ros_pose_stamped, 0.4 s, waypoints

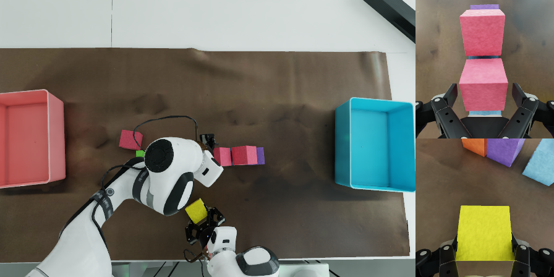R 306 24 45, 48 32 -82, 56 -83 0, 61. L 498 -38 109, 3 -42 -91, -100 -5 -1, 87. Camera 461 16 899, 13 -3 -99, 0 -100 3
right_pose: {position: {x: 0.3058, y: 0.0245, z: 0.0449}, orientation: {x: -0.912, y: -0.278, z: -0.288, w: 0.089}}
right_gripper: {position: 0.0615}
left_pose: {position: {x: 0.4979, y: -0.0385, z: 0.1091}, orientation: {x: 0.707, y: -0.674, z: 0.159, w: 0.146}}
left_gripper: {position: 0.0868}

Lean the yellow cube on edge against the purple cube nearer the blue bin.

right_pose: {position: {x: 0.3043, y: 0.0225, z: 0.0500}, orientation: {x: -0.912, y: -0.280, z: -0.287, w: 0.084}}
right_gripper: {position: 0.0214}
left_pose: {position: {x: 0.4979, y: -0.0384, z: 0.1152}, orientation: {x: 0.707, y: -0.673, z: 0.158, w: 0.147}}
left_gripper: {position: 0.0874}
